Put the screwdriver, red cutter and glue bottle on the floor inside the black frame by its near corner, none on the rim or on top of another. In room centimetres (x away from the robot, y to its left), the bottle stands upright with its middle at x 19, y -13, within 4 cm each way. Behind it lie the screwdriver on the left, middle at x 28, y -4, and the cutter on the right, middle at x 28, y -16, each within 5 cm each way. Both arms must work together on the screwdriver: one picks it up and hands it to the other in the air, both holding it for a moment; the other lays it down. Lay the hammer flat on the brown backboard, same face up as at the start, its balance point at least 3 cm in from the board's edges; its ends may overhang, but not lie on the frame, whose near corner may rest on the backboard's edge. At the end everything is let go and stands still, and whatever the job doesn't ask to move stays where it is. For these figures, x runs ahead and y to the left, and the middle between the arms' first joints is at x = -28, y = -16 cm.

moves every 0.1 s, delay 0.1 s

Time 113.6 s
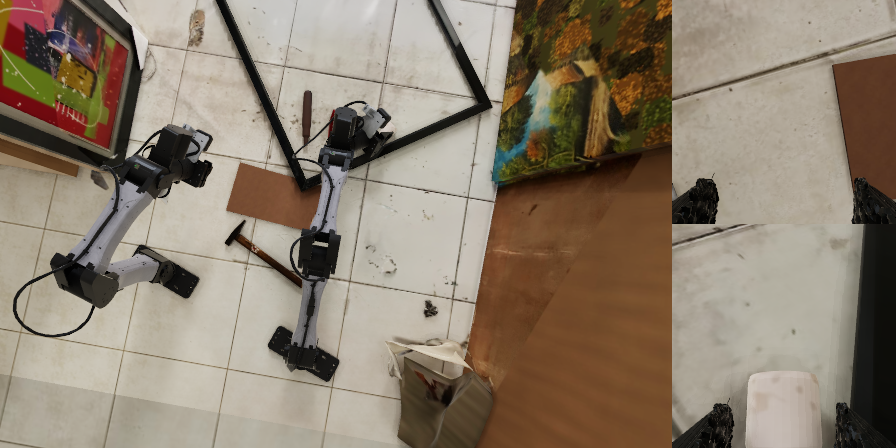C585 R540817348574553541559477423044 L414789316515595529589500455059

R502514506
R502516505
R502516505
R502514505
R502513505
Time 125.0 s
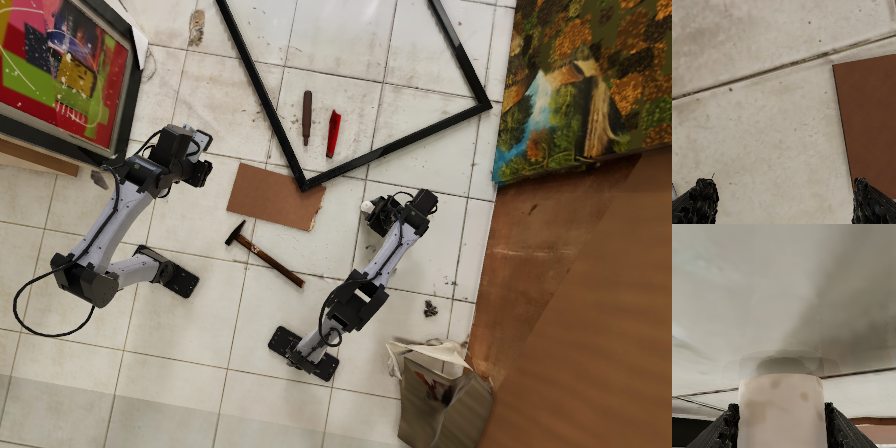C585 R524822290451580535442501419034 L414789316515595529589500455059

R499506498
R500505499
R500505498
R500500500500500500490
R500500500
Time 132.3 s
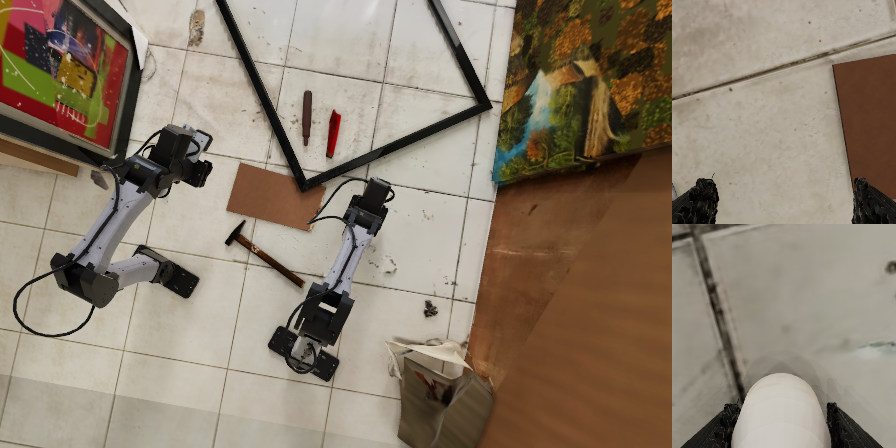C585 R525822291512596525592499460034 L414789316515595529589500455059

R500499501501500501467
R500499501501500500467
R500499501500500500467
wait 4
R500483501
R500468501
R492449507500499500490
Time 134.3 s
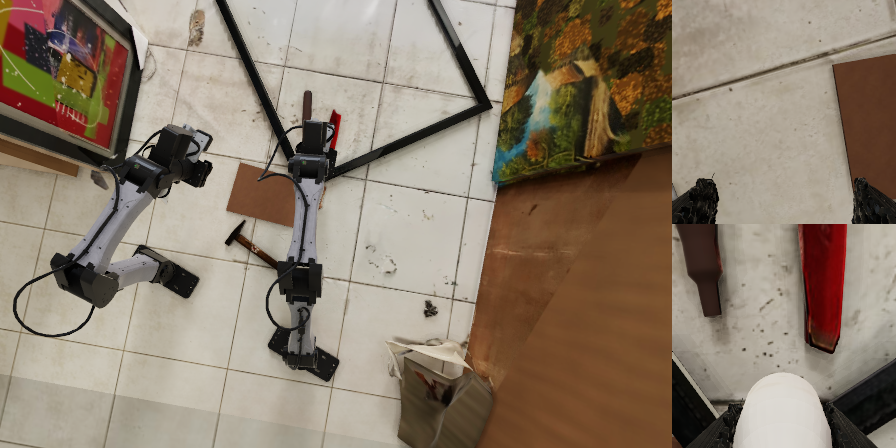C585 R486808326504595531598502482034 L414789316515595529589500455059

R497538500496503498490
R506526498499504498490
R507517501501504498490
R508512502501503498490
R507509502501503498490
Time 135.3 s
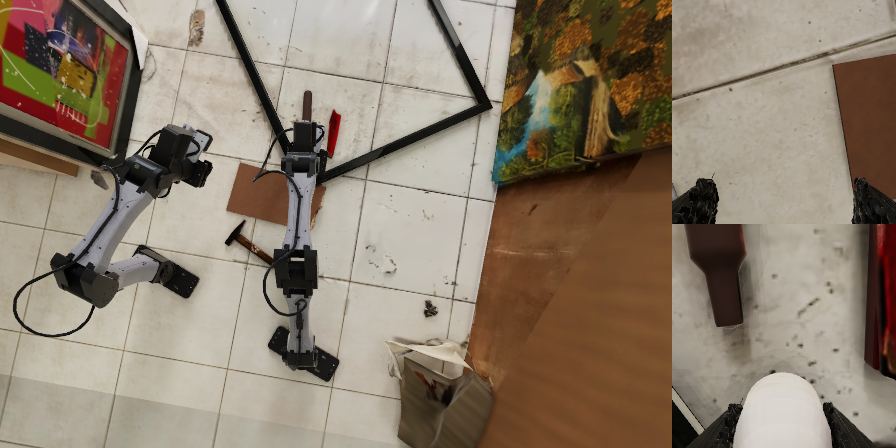C585 R484820326504596528598501483034 L414789316515595529589500455059

R507504498500503498490
R507504498499503498490
R506503497
R504501498
R502501498
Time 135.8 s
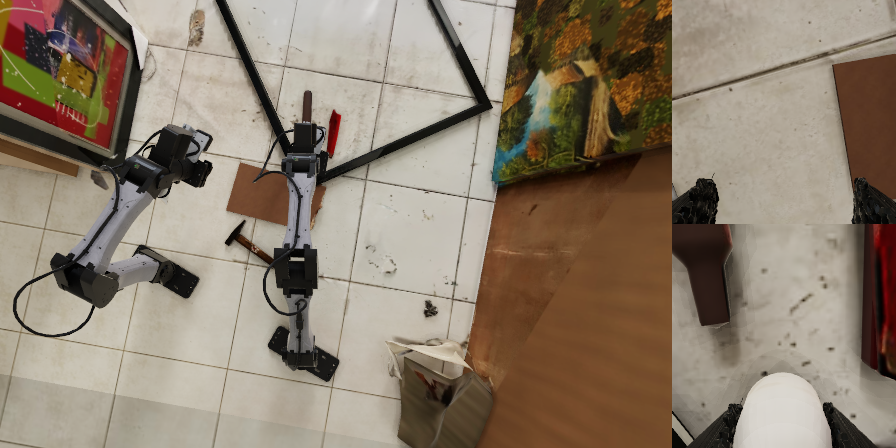C585 R485821326506596527598500481034 L414789316515595529589500455059

R501501498
hold
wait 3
R500500499500500500520
R500500499500500500520
R500500500500500500518
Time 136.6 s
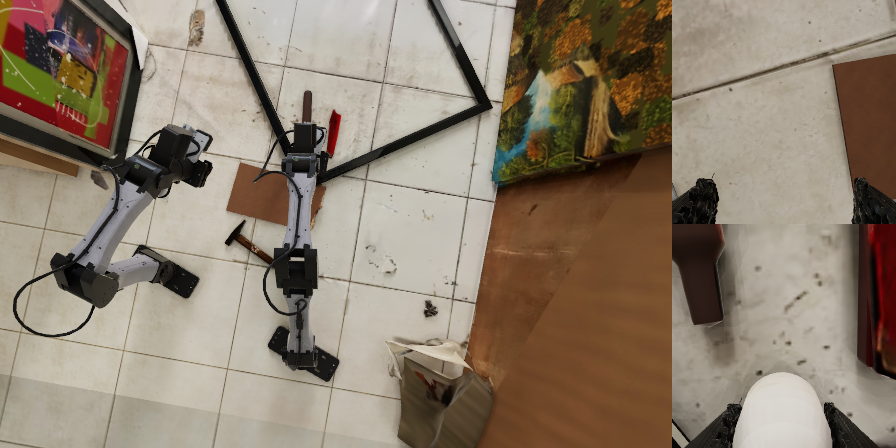C585 R485822325506596526598499480052 L414789316515595529589500455059

R500498501
R500498501
R500498501
R500482501502500500500
R500467502504500500500
R497446496505497500500
R493426491506494500500
R480428471504484500500
R467437454501474501500
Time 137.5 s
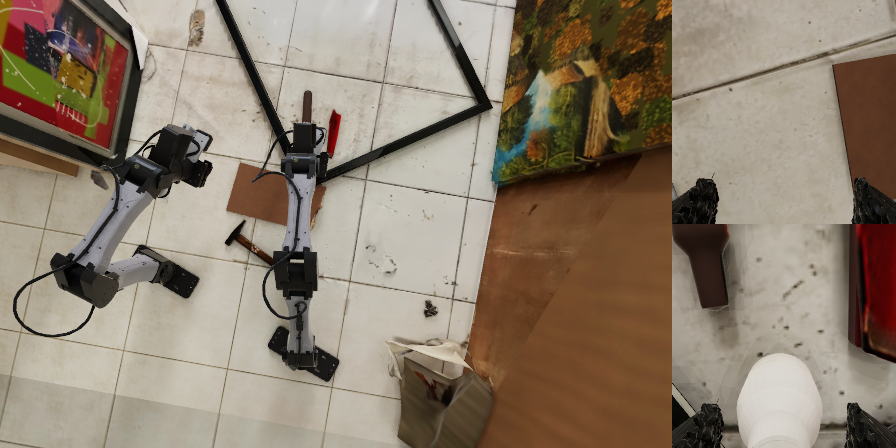C585 R485813323506596528598499482053 L414789316515595529589500455059

R456459438497465501500
R446479434495459501500
R443492432495457502500
R444493434498456503500
R446488439502457504508
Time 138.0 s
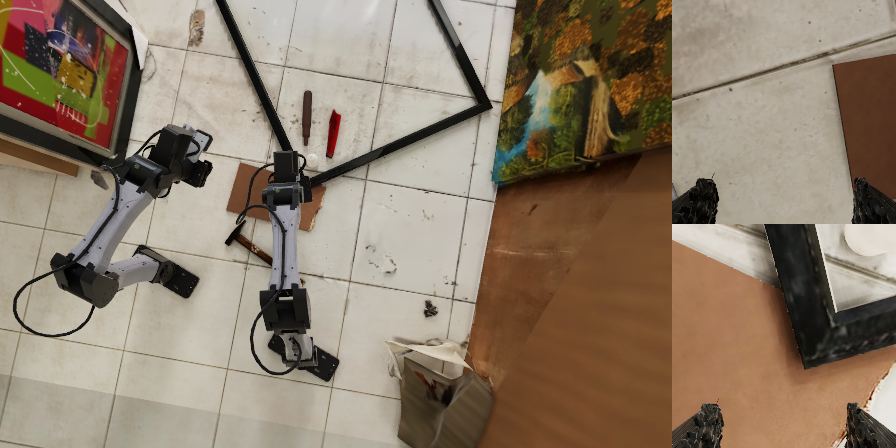C585 R469807295497598517597498523053 L414789316515595529589500455059

R447483442505457504508
R446484443505457504507
R447487442504457504500
R452490447502461504500
R457491451501465505500
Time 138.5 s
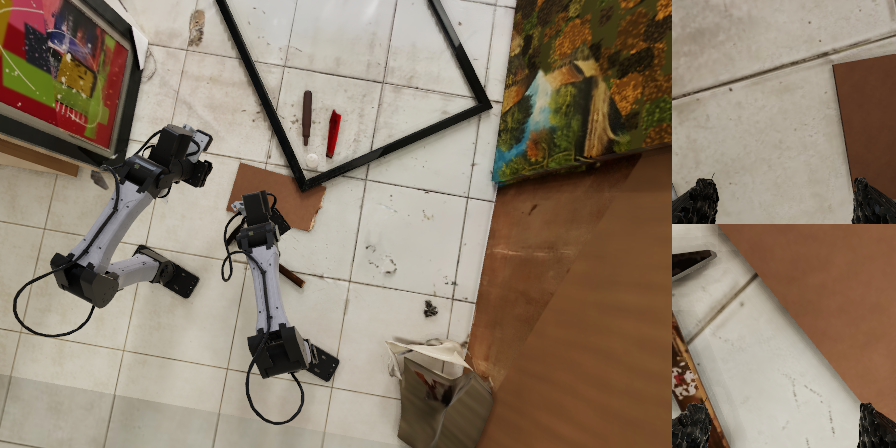C585 R451805270489599513575499567063 L414789316515595529589500455059

R471491468502476505500
R482491481501485505500
R490491491501491505500
R491492494501493504500
R491492494501494504500
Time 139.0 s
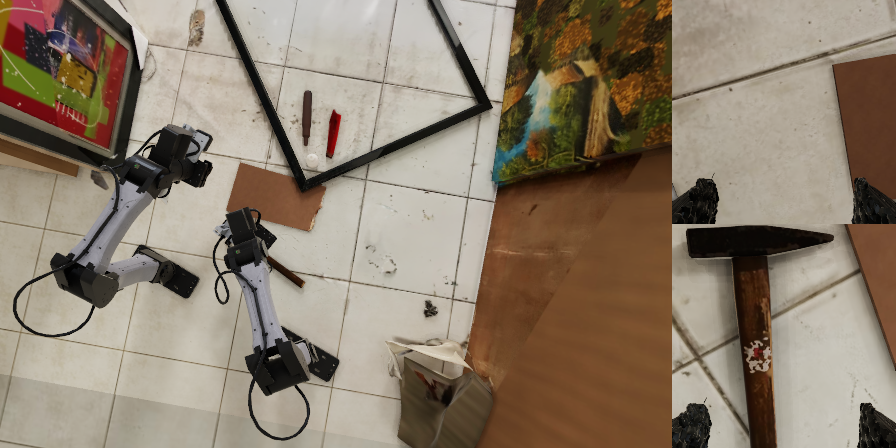C585 R446805264487598512562499578063 L414789316515595529589500455059

R491492494501495505500
R492492495500496504500
R494495495500497503500
R497498497
R499499498
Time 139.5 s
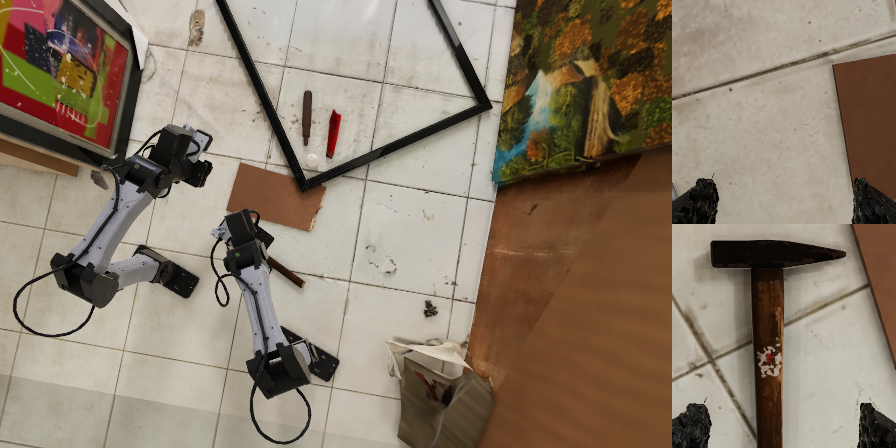C585 R444803263482598512559501581063 L414789316515595529589500455059

hold
hold
hold
R498515500
R495530501
R492546501
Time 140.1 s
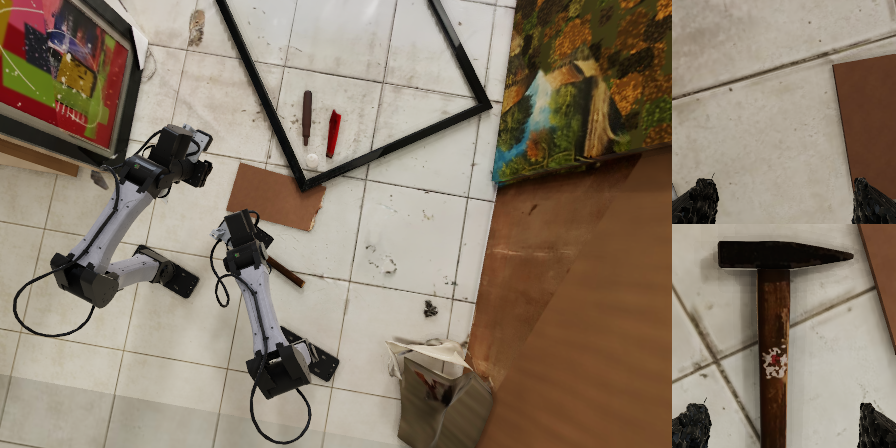C585 R444806261482598510558502581063 L414789316515595529589500455059

R488554507
R488550512
R490544514502503501500
R492529515503504501500
R494521513503504501500
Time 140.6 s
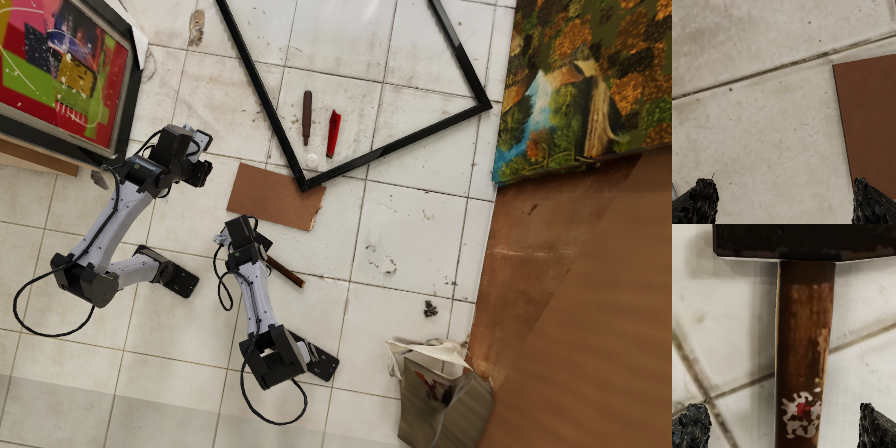C585 R441821261482598509556502583063 L414789316515595529589500455059

R496516510502503501500
R498514506501503500500
R499513504500503499500
R500513503499503499500
R500512502499503499500
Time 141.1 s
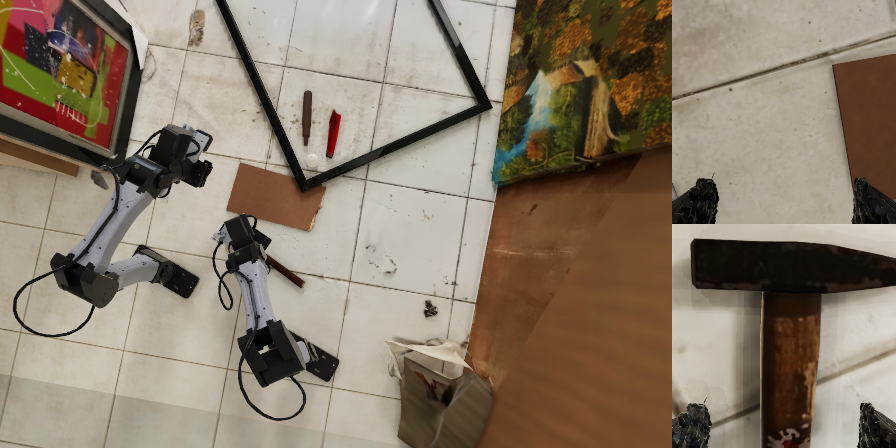C585 R439822263481597513556500583063 L414789316515595529589500455059

R501512502498503499500
R501511501498503499460
R501506501499502499460
R501502502500502499460
R501500501501501499476
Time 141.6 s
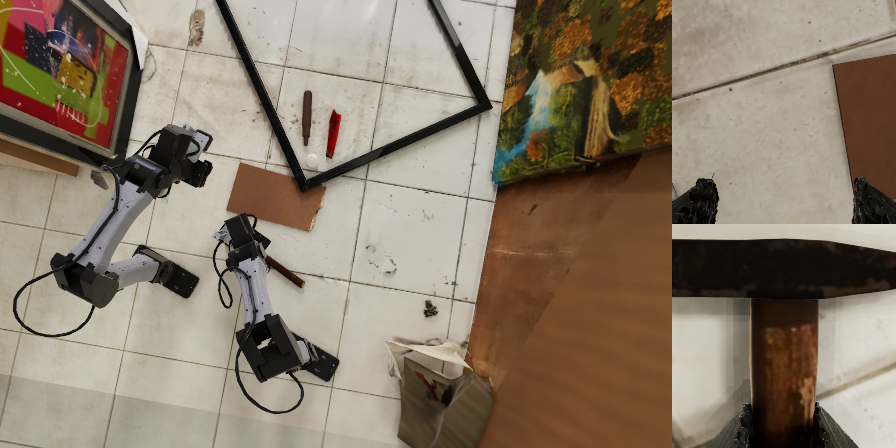C585 R439825263482598511558502581024 L414789316515595529589500455059

R501500501500501499477
R501500501500501499477
R501500501500501499477
hold
hold
hold
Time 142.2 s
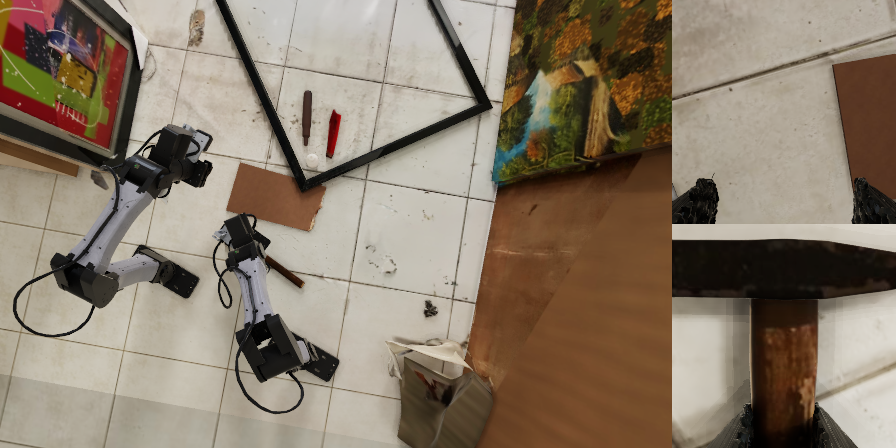C585 R439825263482598511559502581024 L414789316515595529589500455059

hold
R501487500
R501473500
R502454506501499500490
R502436512
R509442533503496501490
R517455548502493501490
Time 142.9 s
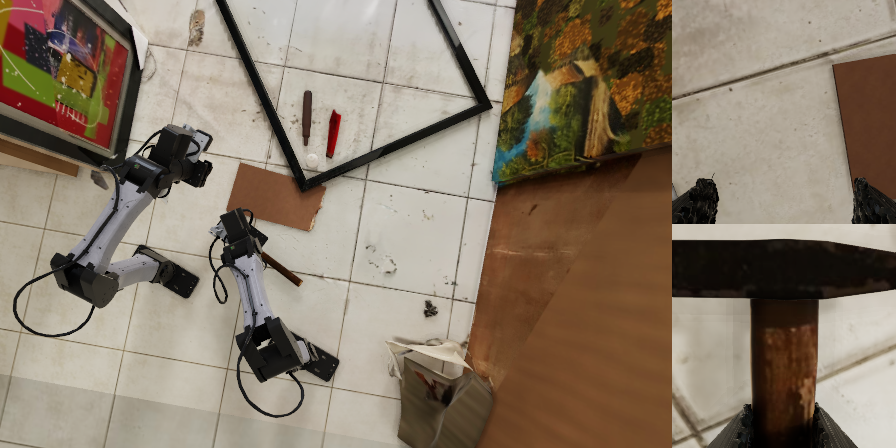C585 R438814268482598512559501580024 L414789316515595529589500455059

R526475558500491500490
R527493558497488499490
R523497554496486500490
R519492554497485502490
R513498544499486503490
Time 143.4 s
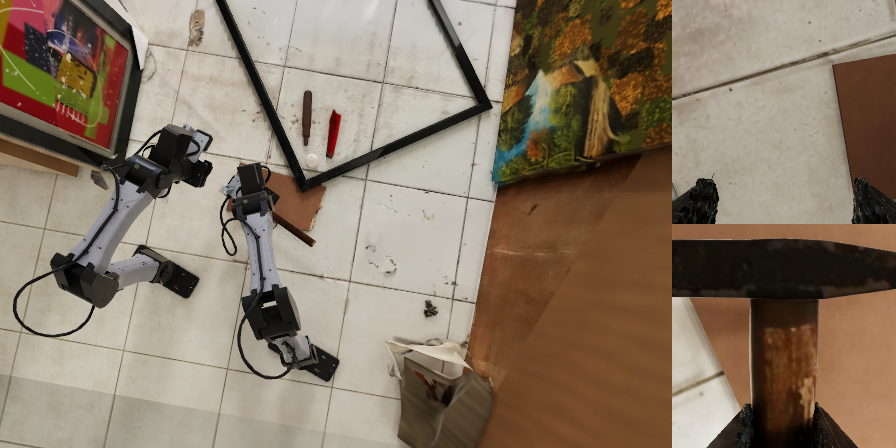C585 R449812297485598512556499583024 L414789316515595529589500455059

R510510530499487503490
R505520507497490503490
R501523498497492504490
R497514497499493504490
R497510499501494505490
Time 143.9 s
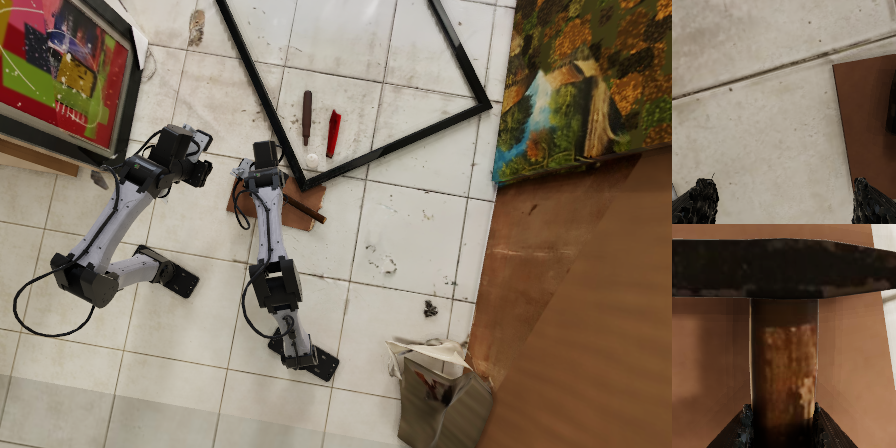C585 R453821303485599507551502586024 L414789316515595529589500455059

R496507502502495504490
R497506502502496504490
R497503502502496504490
R498502501501496504490
R499501500501496503490
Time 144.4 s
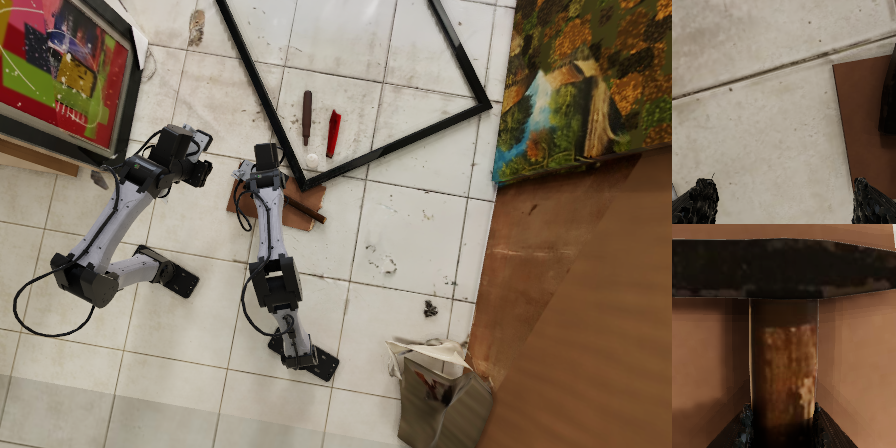C585 R453823304483598509550501587024 L414789316515595529589500455059

R499501499500496503490
R500501499500496503490
R500501498500496503490
R499501498500497502490
R499500497
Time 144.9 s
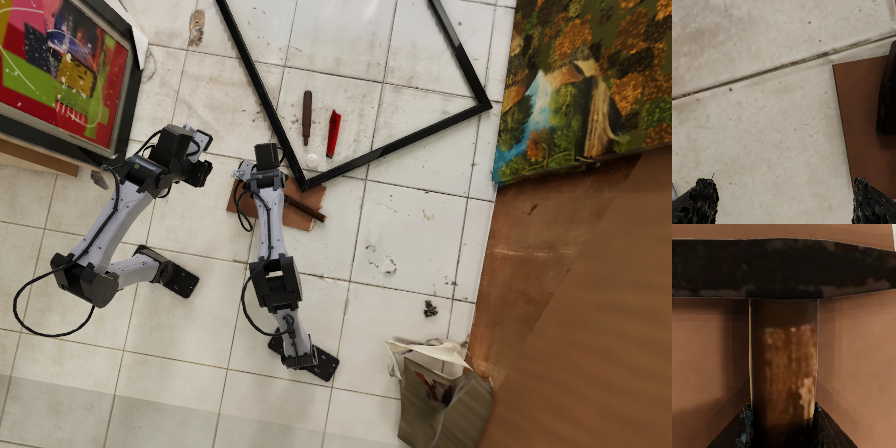C585 R452824305481598509548501588024 L414789316515595529589500455059

R499500497
R499500497
R499500497
R499500497499498501531
R499500497499498501531
R499500498499499501525
hold
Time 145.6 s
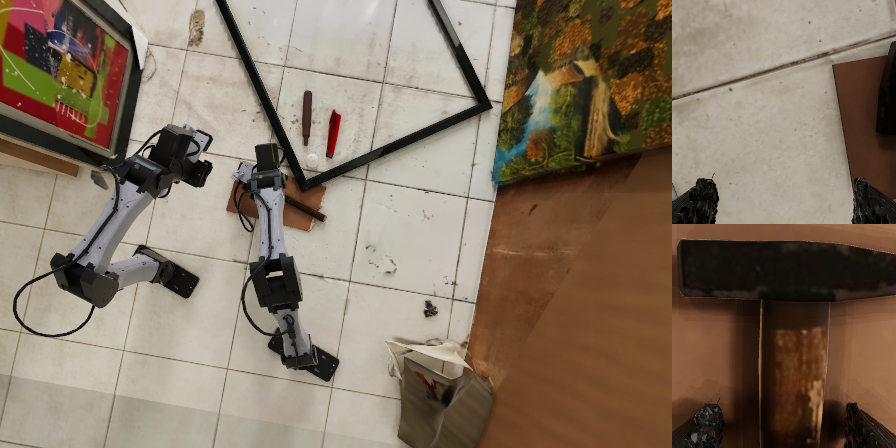C585 R452824304480598509545501589053 L414789316515595529589500455059

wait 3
R503488500
R504476499
R507456498500501500509
R508437498501501500509
R508423497502501500510
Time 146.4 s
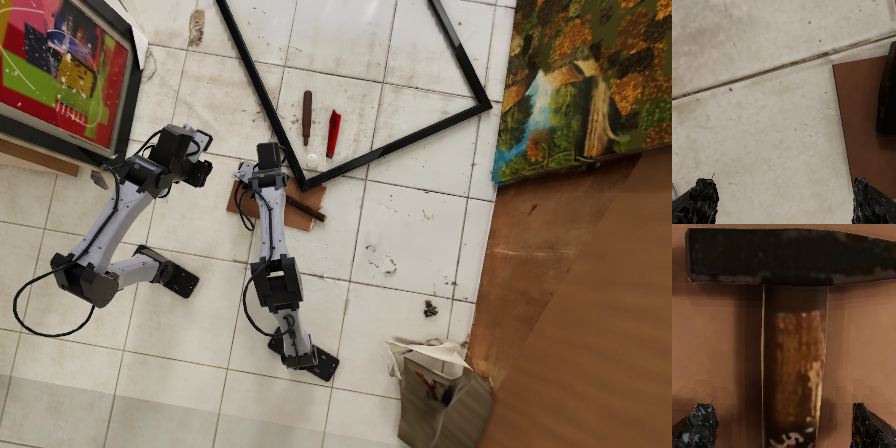C585 R453817305480598508547502588063 L414789316515595529589500455059

R508418492501500500506
R508422488501499500507
R507428485
R506451482
R503469483497499499500
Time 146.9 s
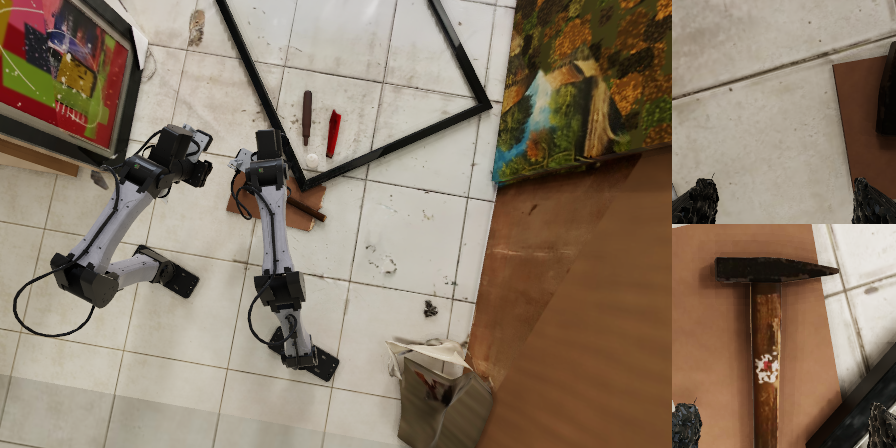C585 R456795306479597511547500588070 L414789316515595529589500455059

R502484484496499499500
R501484490
R500486494
R500487496
R500490497
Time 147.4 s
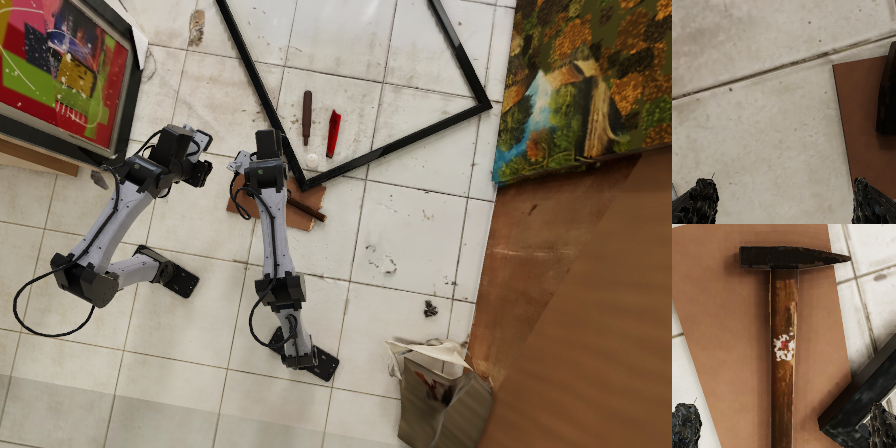C585 R456793303480598508547503588070 L414789316515595529589500455059

R500492498
R500495499
R500497500
R500498500
R501498501
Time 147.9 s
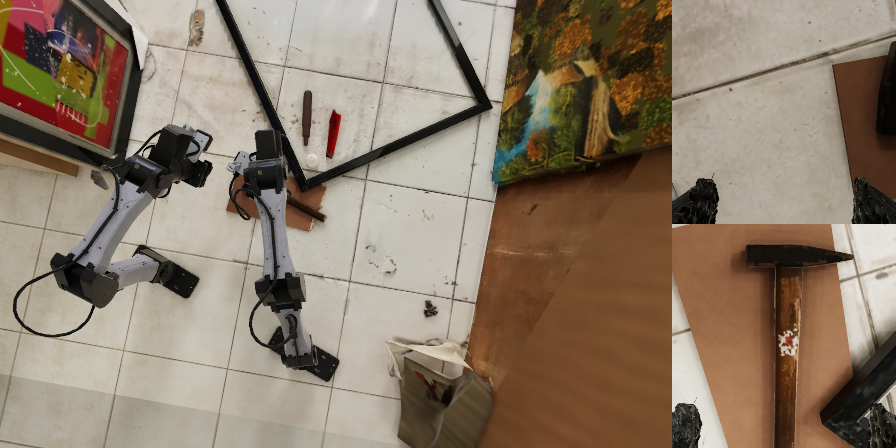C585 R456792302480598508547503588070 L414789316515595529589500455059

R501498501
R501498501
R500498501
R500498501
R500498501
R501498501
R501498501
R501498501
R500498501
R500498501
R500498501
R501498501
R501498501
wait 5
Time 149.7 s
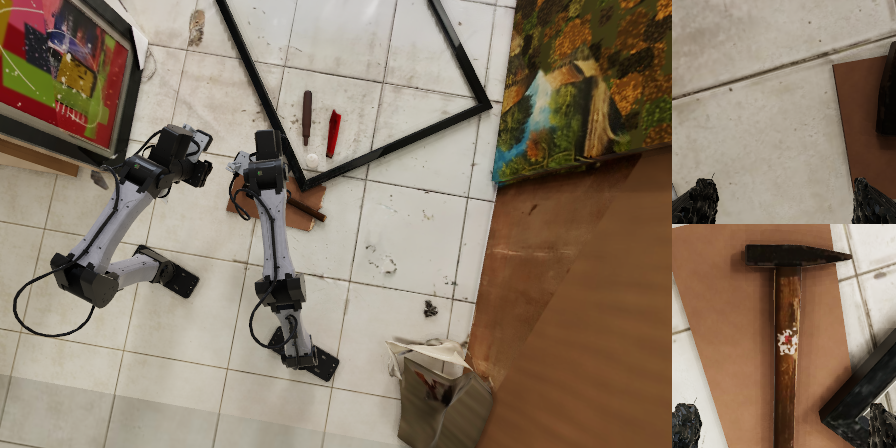C585 R456791302480598508547502588070 L414789316515595529589500455059

hold
hold
hold
hold
hold
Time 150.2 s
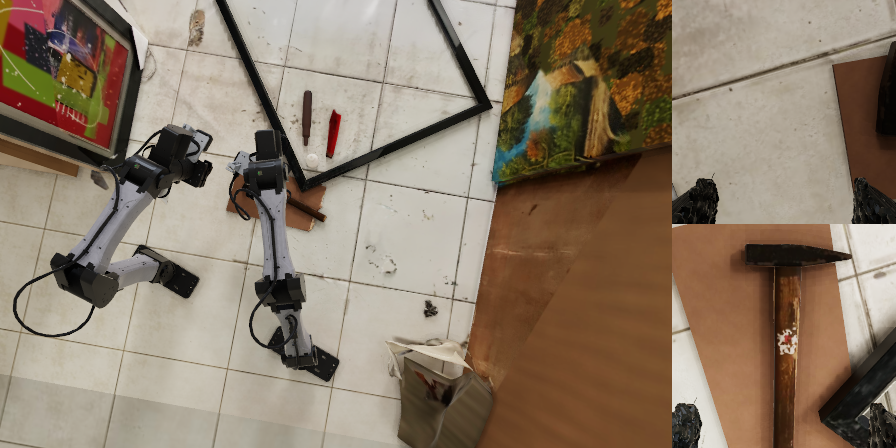C585 R456791302480598508547502588070 L414789316515595529589500455059

hold
hold
hold
hold
hold
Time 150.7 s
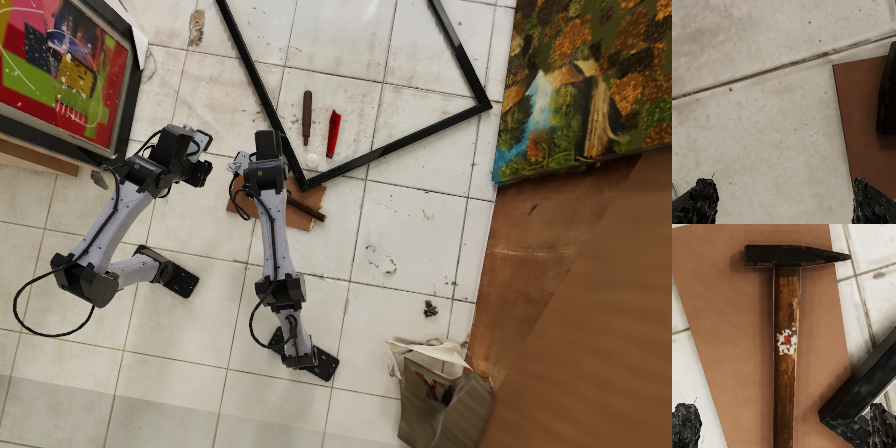C585 R456791302480598508547502588070 L414789316515595529589500455059

done
